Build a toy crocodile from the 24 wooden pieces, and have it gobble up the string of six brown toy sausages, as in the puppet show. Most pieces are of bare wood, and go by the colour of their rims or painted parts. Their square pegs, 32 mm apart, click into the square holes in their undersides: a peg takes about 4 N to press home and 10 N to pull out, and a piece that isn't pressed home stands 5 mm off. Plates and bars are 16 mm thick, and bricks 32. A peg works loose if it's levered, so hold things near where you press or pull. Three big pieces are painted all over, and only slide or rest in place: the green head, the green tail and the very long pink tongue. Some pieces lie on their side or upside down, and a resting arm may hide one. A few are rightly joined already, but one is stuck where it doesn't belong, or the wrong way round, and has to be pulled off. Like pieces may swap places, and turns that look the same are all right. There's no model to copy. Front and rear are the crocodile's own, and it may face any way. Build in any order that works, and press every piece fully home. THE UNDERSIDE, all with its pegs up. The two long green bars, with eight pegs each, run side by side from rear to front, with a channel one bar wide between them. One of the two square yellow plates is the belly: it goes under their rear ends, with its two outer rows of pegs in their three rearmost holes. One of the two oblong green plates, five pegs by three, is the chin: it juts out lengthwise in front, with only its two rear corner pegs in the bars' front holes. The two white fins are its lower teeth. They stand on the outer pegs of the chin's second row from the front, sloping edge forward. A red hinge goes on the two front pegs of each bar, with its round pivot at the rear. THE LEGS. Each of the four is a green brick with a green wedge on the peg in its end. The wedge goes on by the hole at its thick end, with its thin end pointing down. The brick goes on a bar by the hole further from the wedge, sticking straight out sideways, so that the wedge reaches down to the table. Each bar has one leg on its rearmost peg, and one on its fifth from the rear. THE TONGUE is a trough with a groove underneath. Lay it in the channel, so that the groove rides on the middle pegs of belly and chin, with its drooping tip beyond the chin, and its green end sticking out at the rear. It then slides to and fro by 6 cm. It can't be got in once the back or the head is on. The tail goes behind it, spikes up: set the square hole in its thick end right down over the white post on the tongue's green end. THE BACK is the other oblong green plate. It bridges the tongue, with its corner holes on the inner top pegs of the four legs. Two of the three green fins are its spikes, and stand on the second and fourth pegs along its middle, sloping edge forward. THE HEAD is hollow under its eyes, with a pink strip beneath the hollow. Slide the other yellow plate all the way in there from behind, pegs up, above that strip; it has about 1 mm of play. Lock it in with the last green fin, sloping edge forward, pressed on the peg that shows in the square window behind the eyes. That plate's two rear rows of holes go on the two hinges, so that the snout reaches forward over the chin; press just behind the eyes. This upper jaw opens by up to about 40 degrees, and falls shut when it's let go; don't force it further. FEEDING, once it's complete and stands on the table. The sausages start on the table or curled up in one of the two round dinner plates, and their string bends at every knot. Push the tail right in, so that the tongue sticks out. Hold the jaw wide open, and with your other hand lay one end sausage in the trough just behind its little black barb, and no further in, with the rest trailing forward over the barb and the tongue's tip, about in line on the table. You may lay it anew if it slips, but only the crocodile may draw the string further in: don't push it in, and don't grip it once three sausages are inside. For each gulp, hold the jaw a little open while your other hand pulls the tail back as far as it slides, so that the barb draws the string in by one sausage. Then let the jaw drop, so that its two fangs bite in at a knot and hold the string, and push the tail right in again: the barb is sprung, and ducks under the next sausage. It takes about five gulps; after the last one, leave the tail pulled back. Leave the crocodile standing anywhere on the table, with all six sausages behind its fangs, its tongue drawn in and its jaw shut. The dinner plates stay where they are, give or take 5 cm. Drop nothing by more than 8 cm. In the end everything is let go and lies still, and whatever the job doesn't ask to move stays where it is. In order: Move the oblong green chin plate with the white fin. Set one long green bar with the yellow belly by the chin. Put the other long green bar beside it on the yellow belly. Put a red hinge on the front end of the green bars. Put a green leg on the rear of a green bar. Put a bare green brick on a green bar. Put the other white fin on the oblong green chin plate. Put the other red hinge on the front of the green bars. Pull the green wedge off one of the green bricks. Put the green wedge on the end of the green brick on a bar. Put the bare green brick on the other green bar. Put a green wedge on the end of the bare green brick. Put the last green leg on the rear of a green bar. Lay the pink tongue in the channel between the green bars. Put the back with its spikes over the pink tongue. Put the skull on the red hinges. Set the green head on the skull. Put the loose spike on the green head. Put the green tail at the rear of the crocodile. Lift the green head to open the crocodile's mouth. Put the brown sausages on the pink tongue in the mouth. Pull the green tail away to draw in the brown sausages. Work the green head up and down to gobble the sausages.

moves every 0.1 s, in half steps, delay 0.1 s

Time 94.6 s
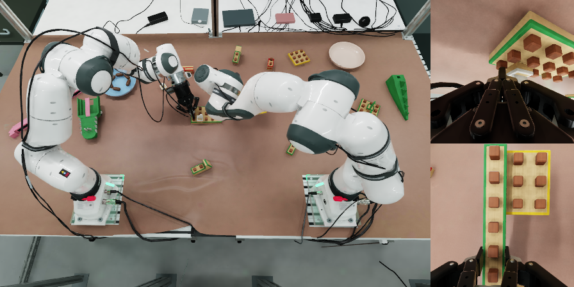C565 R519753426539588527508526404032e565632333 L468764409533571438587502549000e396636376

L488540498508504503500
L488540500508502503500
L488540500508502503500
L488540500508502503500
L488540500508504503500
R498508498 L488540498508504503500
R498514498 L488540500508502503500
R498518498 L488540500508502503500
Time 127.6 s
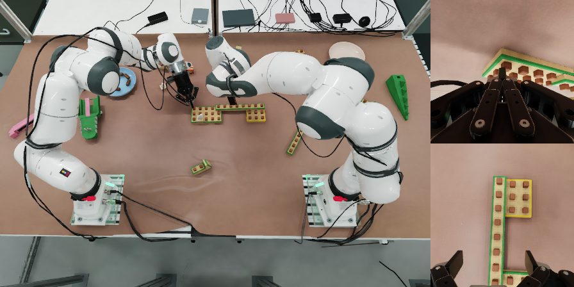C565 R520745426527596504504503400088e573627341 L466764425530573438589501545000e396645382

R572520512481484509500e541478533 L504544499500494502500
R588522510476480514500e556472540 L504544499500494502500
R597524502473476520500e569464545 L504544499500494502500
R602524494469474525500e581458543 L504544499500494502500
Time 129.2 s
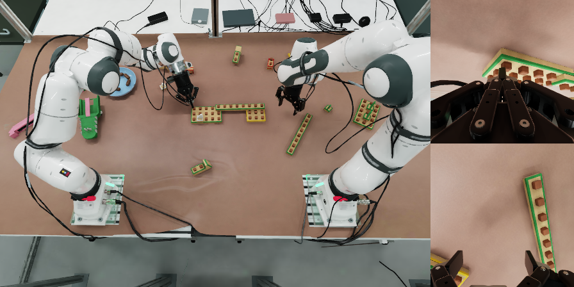C565 R587757410498596473568481429088e614609346 L466764425530573438589501545000e396645382

R563494443510472531500e554474438 L504544499500494502500
R555496448510474527500e544478437 L504544499500494502500
R548496453512476525500e534482441 L504544499500494502500
R539496460511480521500e527486446 L504544499500494502500
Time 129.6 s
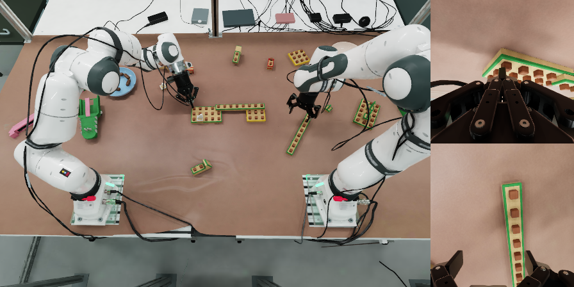C565 R599758400493596474580490441088e621606340 L466764425530573438589501545000e396645382

R532494471511486519500e519488451 L504544499500494502500
R522494481510490515500e512490458 L504544499500494502500
R511492492510494513500e508494469 L504544499500494502500
R502492502508498511500e503496477 L504544499500494502500
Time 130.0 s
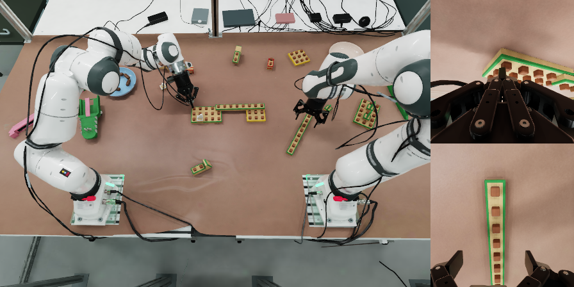C565 R605758394490596475585495447088e623605335 L466764425530573438589501545000e396645382

R495490509507500509500 L504544499500494502500
R492490513507502509500 L504544499500494502500
R490492516507504509500 L504544499500494502500
R492492515505504509500 L504544499500494502500
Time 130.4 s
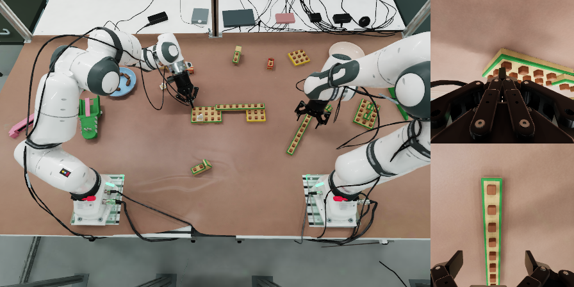C565 R605758394490596475586495448088e623604334 L466764425530573438589501545000e396645382

R492492513505504509500 L504544499500494502500
R496492513505502507500 L504544499500494502500
R497494508 L504544499500494502500
R497496505 L504544499500494502500
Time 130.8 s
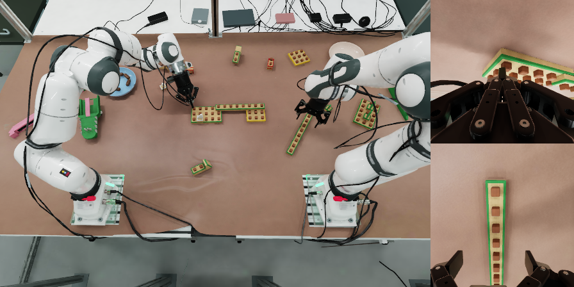C565 R604757395486597478585500447088e624604333 L466764425530573438589501545000e396645382

L504544499500494502500
L504544499500494502500
L504544499500494502500
L504544499500494502500
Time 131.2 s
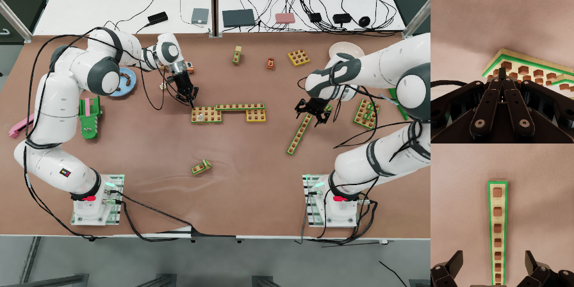C565 R604757395486597478585500447088e624604332 L466764425530573438589501545000e396645382

L504544499500494502500
L504544499500494502500
R499524494500500500469 L504544499500494502500
R498546488500500500469 L504544499500494502500
R495566482498500498471 L504544499500494502500
R491580481496500499487 L504544499500494502500
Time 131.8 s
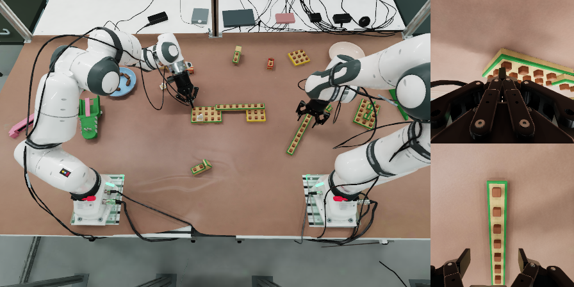C565 R604760394485597480585502447057e623605334 L466764425530573438589501545000e396645382

R488578486 L504544499500494502500
R486572490 L504544499500494502500
R489554495 L504544499500494502500
R490536499 L504544499500494502500
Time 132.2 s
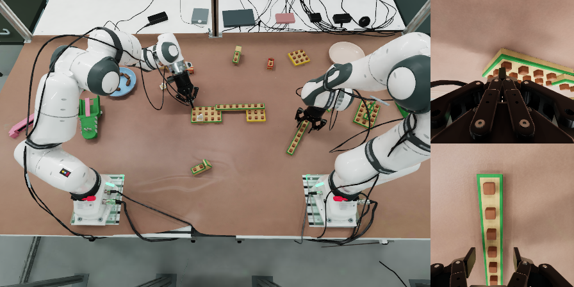C565 R604768391486597479584501446058e622606340 L466764425530573438589501545000e396645382

R491522505 L504544499500494502500
R489514508 L504544499500494502500
R489512510 L504544499500494502500
R489514508 L504544499500494502500
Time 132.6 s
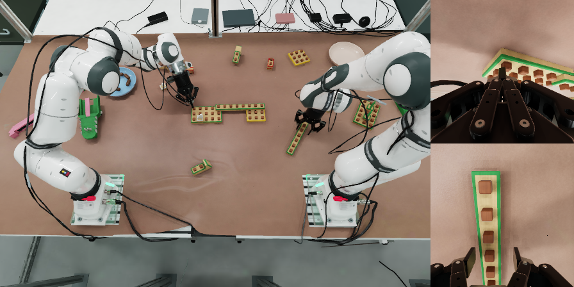C565 R604769391486597479584501446058e621607343 L466764425530573438589501545000e396645382

R491514507498498498460 L504544499500494502500
R495514505498498498460 L504544499500494502500
R499510504498500498460 L504544499500494502500
R502506502500502500460 L504544499500494502500
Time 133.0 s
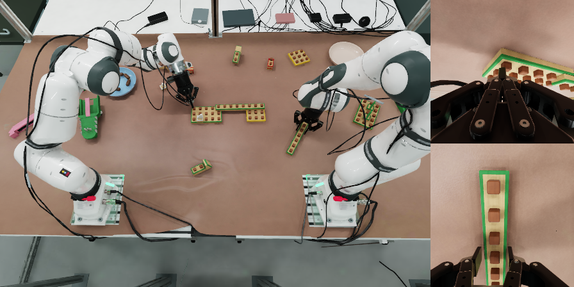C565 R602771392486597478585500448031e620607345 L466764425530573438589501545000e396645382

R504502501500502500469 L504544499500494502500
R506502499500502500469 L504544499500494502500
R506502499500500498469 L504544499500494502500
R506502499 L504544499500494502500
R506502499 L504544499500494502500
R506502499 L504544499500494502500
R506502499 L504544499500494502500
R506492499 L504544499500494502500
R506484499 L504544499500494502500
R506450499 L504544499500494502500
R506418499 L504544499500494502500
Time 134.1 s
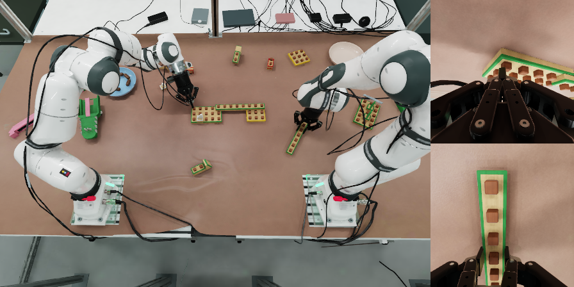C565 R602770392486597478585500447031e621607343 L466764425530573438589501545000e396645382

R506382497 L504544499500494502500
R507354495 L504544499500494502500
R511376490 L504544499500494502500
R516410486 L504544499500494502500
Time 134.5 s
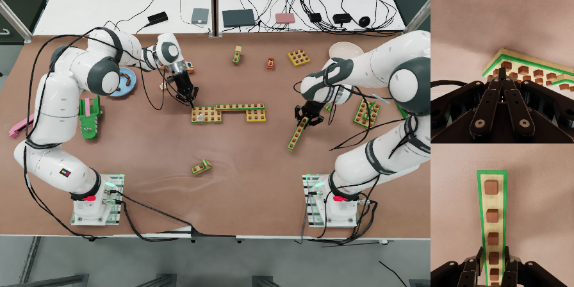C565 R600757395484596477585502448031e622605335 L466764425530573438589501545000e396645382

R523448480503502493490 L504544499500494502500
R527476474499502492490 L504544499500494502500
R523486480499500494490 L504544499500494502500
R517486494 L504544499500494502500
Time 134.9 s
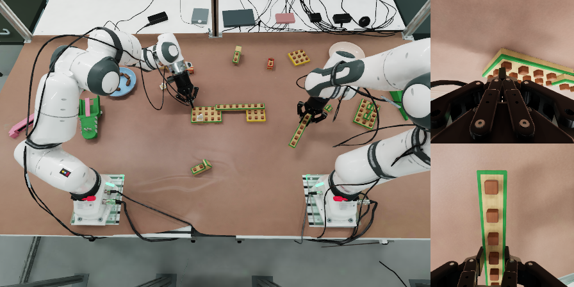C565 R601753392486596476585500447031e624603326 L466764425530573438589501545000e396645382

R508486503 L504544499500494502500
R503488508 L504544499500494502500
R499492504 L504544499500494502500
R498496502 L504544499500494502500
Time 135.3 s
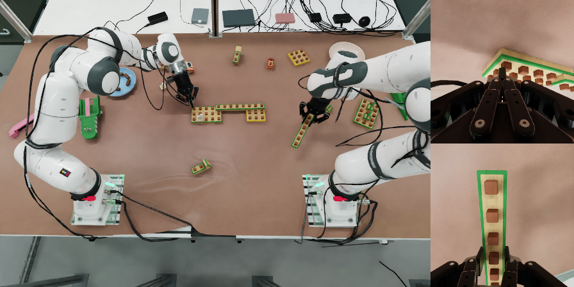C565 R603751392486596478585500447031e625603324 L466764425530573438589501545000e396645382

L504544499500494502500
L504544499500494502500
L504544499500494502500
L504544499500494502500
L504544499500494502500
L504544499500494502500
L504544499500494502500
L504544499500494502500
L504544499500494502500
L504544499500494502500
L504544499500494502500
L504544499500494502500
R495502505502492500490e497500508 L504544499500494502500
R477504520504470497490e493502525 L504544499500494502500
R449504540507436493490e483506549 L504544499500494502500
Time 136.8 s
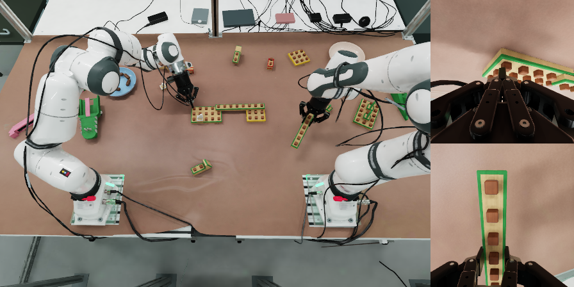C565 R603751392488597478587499450031e624603324 L466764425530573438589501545000e396645382

R408508566511398490490e467510579 L504544499500494502500
R362514584510366488490e444518607 L504544499500494502500
R317526593510340484490e415530625 L504544499500494502500
R283538591507326481490e387542629 L504544499500494502500
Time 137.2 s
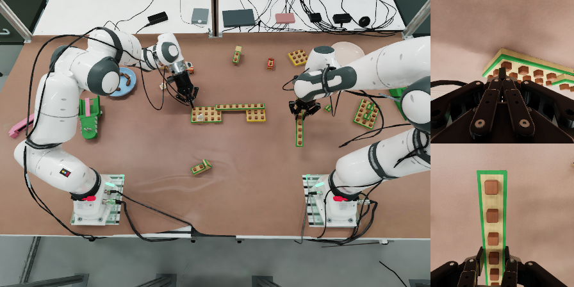C565 R589749401509599485599492507031e619604330 L466764425530573438589501545000e396645382

R253546580507320477490e363554618 L504544499500494502500
R238550561508318473490e344564593 L504544499500494502500
R306544544505370479490e374554564 L504544499500494502500
R314542526507384477490e376556540 L504544499500494502500
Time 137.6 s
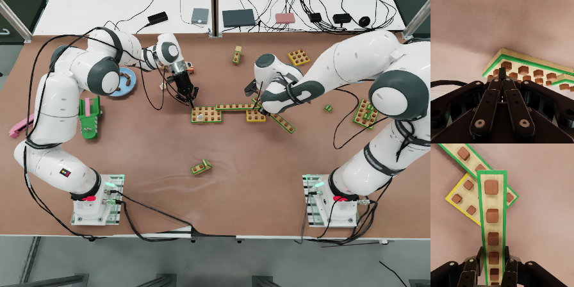C565 R553752408524597507558480579031e604610341 L466764425530573438589501545000e396645382

R335536521509390477490e388554522 L504544499500494502500
R345528516509398477490e398550508 L504544499500494502500
R371524504507422481490e417542502 L504544499500494502500
R420520503504452487490e441532500 L504544499500494502500
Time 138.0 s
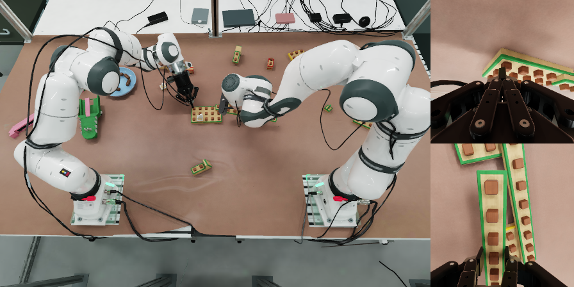C565 R530755408525593525511471595031e591615344 L466764425530573438589501545000e396645382

R463516511501474490490 L504544499500494502500
R491512520499486492490 L504544499500494502500
R501508520499492494490 L504544499500494502500
R498508514499492496490 L504544499500494502500
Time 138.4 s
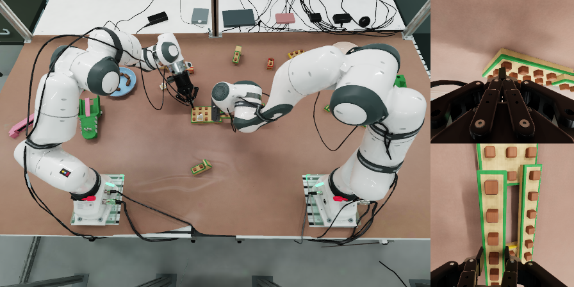C565 R526756409525593528503470595031e587617344 L466764425530573438589501545000e396645382

R495510507499492496490 L504544499500494502500
R492510503499494496490 L504544499500494502500
R492510501 L504544499500494502500
R494508501 L504544499500494502500
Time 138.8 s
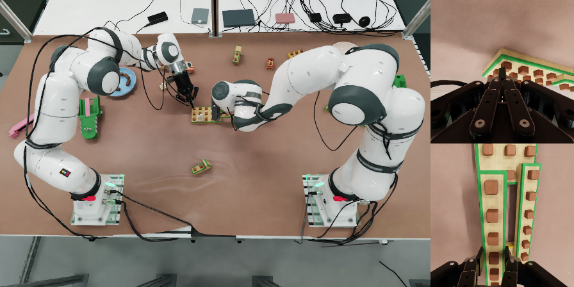C565 R526757409526592529499470596031e586618344 L466764425530573438589501545000e396645382

R498504500 L504544499500494502500
L504544499500494502500
R502496500 L504544499500494502500
R502494500 L504544499500494502500
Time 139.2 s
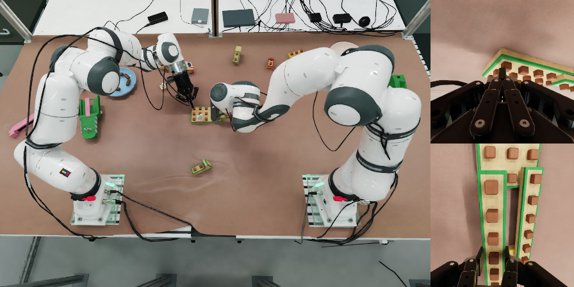C565 R525758410526592529499470595031e585619344 L466764425530573438589501545000e396645382

R502496498 L504544499500494502500
R504496497 L504544499500494502500
R504496497 L504544499500494502500
R504496497 L504544499500494502500
R502496498 L504544499500494502500
R502496498 L504544499500494502500
R502496498 L504544499500494502500
R502496498 L504544499500494502500
R502496498 L504544499500494502500
R502496498 L504544499500494502500
R502498498 L504544499500494502500
R504500497 L504544499500494502500
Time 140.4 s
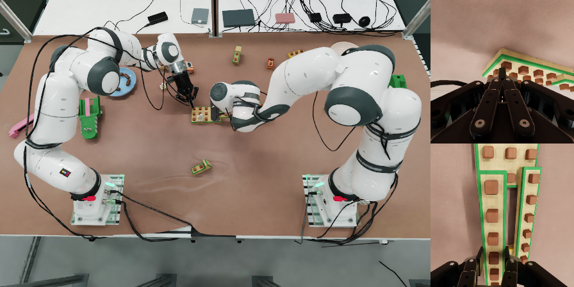C565 R525757410526592529499470595031e585619344 L466764425530573438589501545000e396645382

R503500495 L504544499500494502500
R503502495 L504544499500494502500
R503502495 L504544499500494502500
R501516496 L504544499500494502500
R499530496496500501490 L504544499500494502500
R497536496 L504544499500494502500
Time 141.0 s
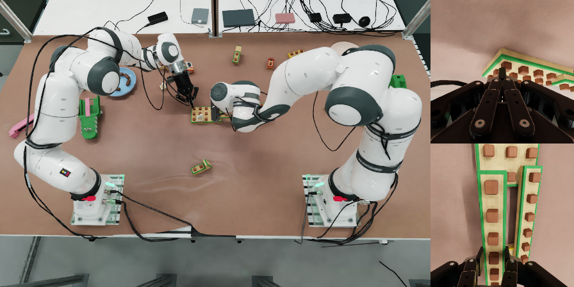C565 R526758409527592529499470596031e585619344 L466764425530573438589501545000e396645382

R494542499 L504544499500494502500
R490544501 L504544499500494502500
R486542504 L504544499500494502500
R487540506 L504544499500494502500
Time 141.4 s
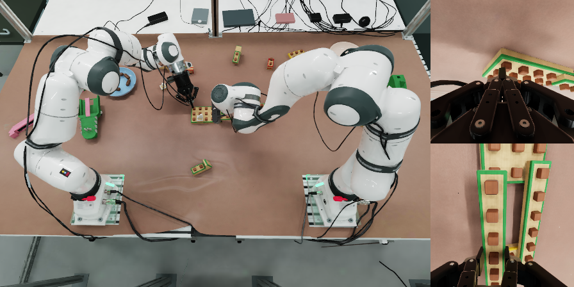C565 R527760408528592528498472596031e584619345 L466764425530573438589501545000e396645382

R485538508 L504544499500494502500
R485532508 L504544499500494502500
R485528510 L504544499500494502500
R481524511 L504544499500494502500
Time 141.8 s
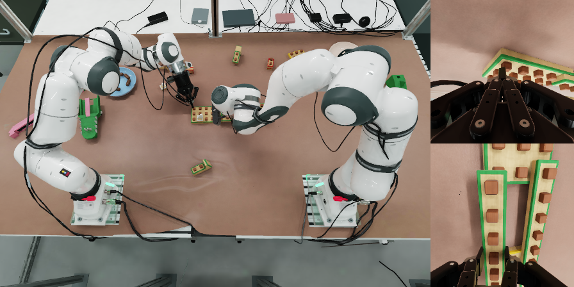C565 R527762408528592527498472596031e584620345 L466764425530573438589501545000e396645382

R479524511 L504544499500494502500
R477522511 L504544499500494502500
R475522510 L504544499500494502500
R473522510 L504544499500494502500
R471524510 L504544499500494502500
R469524510 L504544499500494502500
R467524509 L504544499500494502500
R467524509 L504544499500494502500
R467524507 L504544499500494502500
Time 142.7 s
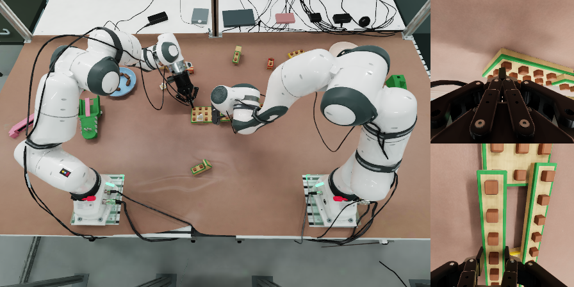C565 R526762409527592528498472596031e583620345 L466764425530573438589501545000e396645382

R469524506 L504544499500494502500
R468524505 L504544499500494502500
R468524505 L504544499500494502500
R468524505 L504544499500494502500
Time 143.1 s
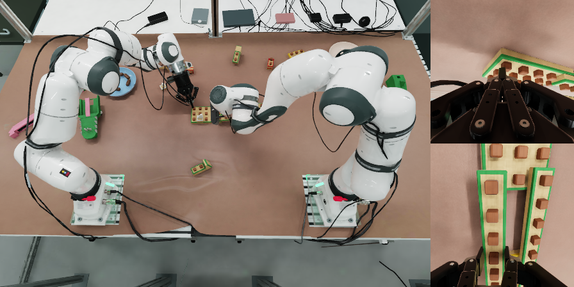C565 R525762409527592528498472596031e583621346 L466764425530573438589501545000e396645382

R470524504 L504544499500494502500
R474522504 L504544499500494502500
R476522503 L504544499500494502500
R478522503 L504544499500494502500
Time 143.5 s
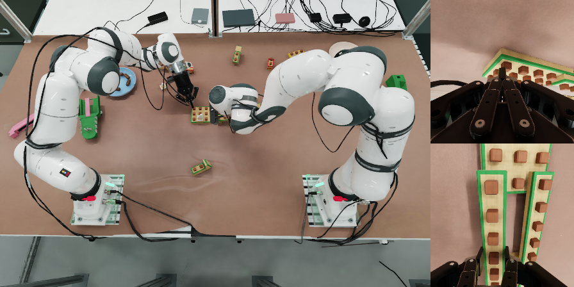C565 R524763409526592528497472596031e582621346 L466764425530573438589501545000e396645382

R480520501 L504544499500494502500
R486516500 L504544499500494502500
R490512499 L504544499500494502500
R498512498 L504544499500494502500
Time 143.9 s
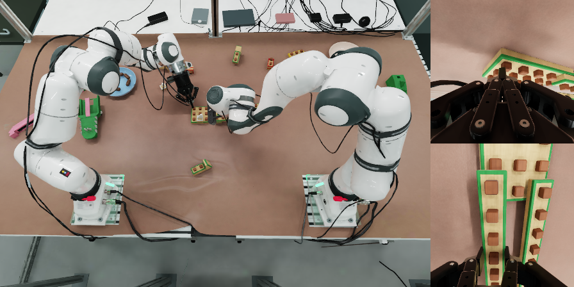C565 R521764409526592528498472596031e581623347 L466764425530573438589501545000e396645382

R500512498 L504544499500494502500
R502512500 L504544499500494502500
R502512500 L504544499500494502500
R506512497 L504544499500494502500
R507512495500504500490 L504544499500494502500
R511512492 L504544499500494502500
R515512490 L504544499500494502500
R517512492 L504544499500494502500
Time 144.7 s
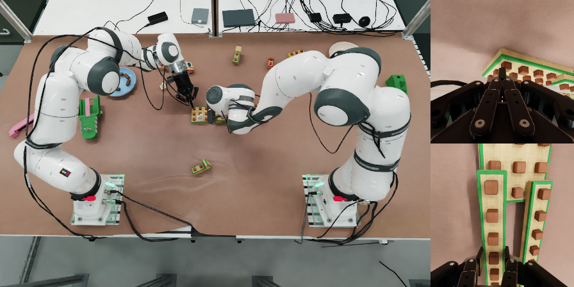C565 R521764409526592528499472596031e580623347 L466764425530573438589501545000e396645382

R519512491 L504544499500494502500
R521512491 L504544499500494502500
R523512491 L504544499500494502500
R525512492 L504544499500494502500
R527512492 L504544499500494502500
R529512492 L504544499500494502500
R531512492 L504544499500494502500
R533512491 L504544499500494502500
R535512491 L504544499500494502500
R537512491 L504544499500494502500
R539512492 L504544499500494502500
R541512492 L504544499500494502500
R543512492 L504544499500494502500
R545512492 L504544499500494502500
R547512491 L504544499500494502500
R546512494 L504544499500494502500
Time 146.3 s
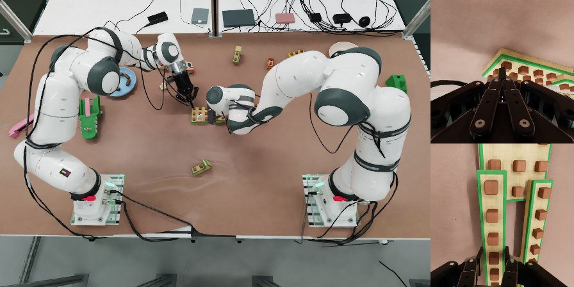C565 R522764409526592528499472596031e581623347 L466764425530573438589501545000e396645382

R544512494 L504544499500494502500
R544512494 L504544499500494502500
R542512494 L504544499500494502500
R542512494 L504544499500494502500
R542510494 L504544499500494502500
R542510494 L504544499500494502500
R540510494 L504544499500494502500
R540510494 L504544499500494502500
R540510494 L504544499500494502500
R544510496 L504544499500494502500
R546508496 L504544499500494502500
R548508495 L504544499500494502500
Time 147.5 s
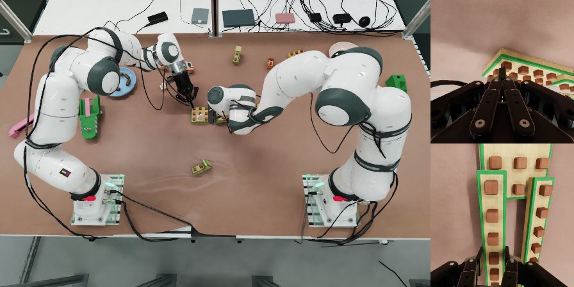C565 R522764409526593528499472596031e581622346 L466764425530573438589501545000e396645382

R548508495 L504544499500494502500
R548508495 L504544499500494502500
R548508497 L504544499500494502500
R548508497 L504544499500494502500
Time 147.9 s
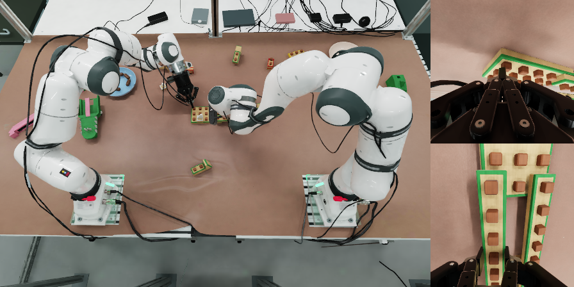C565 R523764409526593527500472596031e581622346 L466764425530573438589501545000e396645382

R548508497 L504544499500494502500
R548508497 L504544499500494502500
R548508497 L504544499500494502500
R546506497 L504544499500494502500
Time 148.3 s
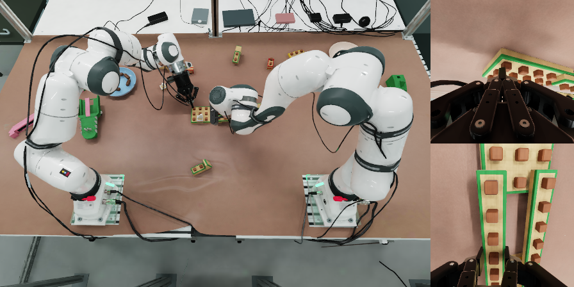C565 R524764409526593527500472596031e582622346 L466764425530573438589501545000e396645382

R546504499 L504544499500494502500
R546504499 L504544499500494502500
R546504499 L504544499500494502500
R546504499 L504544499500494502500
R546504499 L504544499500494502500
R546504499 L504544499500494502500
R546504499 L504544499500494502500
R546504499 L504544499500494502500
R546504499 L504544499500494502500
R546504499 L504544499500494502500
R546504499 L504544499500494502500
R540504500 L504544499500494502500
R537504503 L504544499500494502500
R531504506 L504544499500494502500
R525504509 L504544499500494502500
R526504510 L504544499500494502500
R524504513 L504544499500494502500
R525504517 L504544499500494502500
R525504519 L504544499500494502500
R523504521 L504544499500494502500
R523504523 L504544499500494502500
R522504525 L504544499500494502500
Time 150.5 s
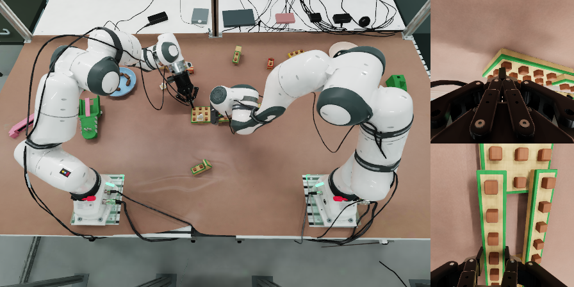C565 R524764409526593527500472596031e582622346 L466764425530573438589501545000e396645382

R522504525 L504544499500494502500
R521504523 L504544499500494502500
R521504523 L504544499500494502500
R521504523 L504544499500494502500
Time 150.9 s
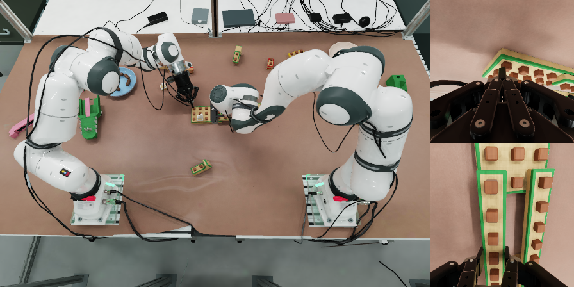C565 R525765410526593527501472596031e582622347 L466764425530573438589501545000e396645382

R521504523 L504544499500494502500
R520504523492496499490 L504544499500494502500
R520506523484496498490 L504544499500494502500
R519506522478498499490 L504544499500494502500
R519508522473498498490 L504544499500494502500
R519508520473498498490 L504544499500494502500
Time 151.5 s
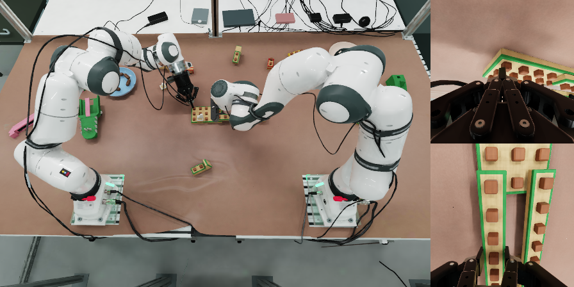C565 R525764411525595519500480598032e582622349 L466764425530573438589501545000e396645382

R519510518473498496490 L504544499500494502500
R518512516475498495490 L504544499500494502500
R518512514475498497490 L504544499500494502500
R518514510477500497490 L504544499500494502500
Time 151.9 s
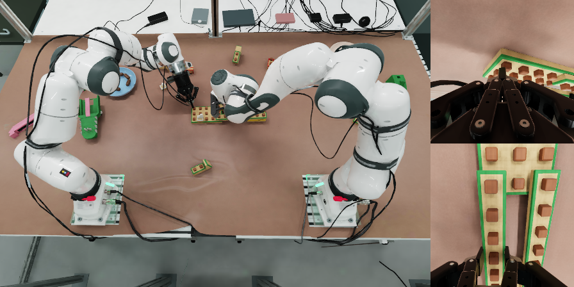C565 R525765411525597507499493600032e583624353 L466764425530573438589501545000e396645382

R515512504477500497490 L504544499500494502500
R515506504483500496490 L504544499500494502500
R515506504490500497490 L504544499500494502500
R514506502493500497490 L504544499500494502500
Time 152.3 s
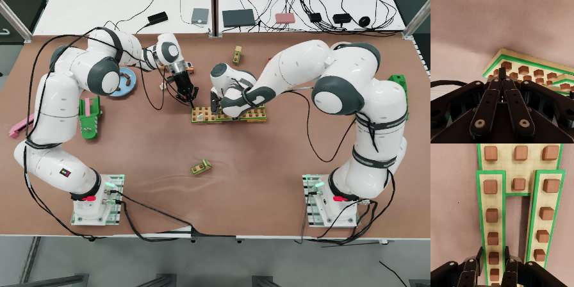C565 R525765411525597499499501600031e583626355 L466764425530573438589501545000e396645382

R514506502 L504544499500494502500
R514506502 L504544499500494502500
R514506502 L504544499500494502500
R514506502 L504544499500494502500
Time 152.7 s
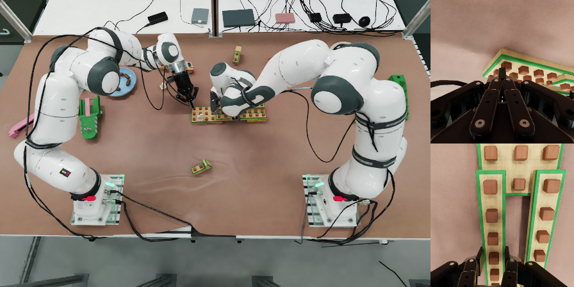C565 R525766411526597499499501600031e583626356 L466764425530573438589501545000e396645382

R514506502 L504544499500494502500
R514506502 L504544499500494502500
R514506502 L504544499500494502500
R508512501498500500490 L504544499500494502500
R502518498 L504544499500494502500
R501528496498498502490 L504544499500494502500
R503536493499500506490 L504544499500494502500
R505544493494500503490 L504544499500494502500
R505550491492500499490 L504544499500494502500
R507554489493500497490 L504544499500494502500
R507560489497500492490 L504544499500494502500
R506564487499500496490 L504544499500494502500
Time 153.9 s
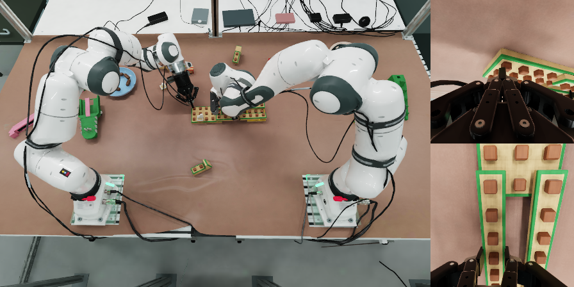C565 R525766411527596498499502600031e582627356 L466764425530573438589501545000e396645382

R508566487502500502490 L504544499500494502500
R508564487501500504490 L504544499500494502500
R508562487497500508490 L504544499500494502500
R508562487497500505490 L504544499500494502500
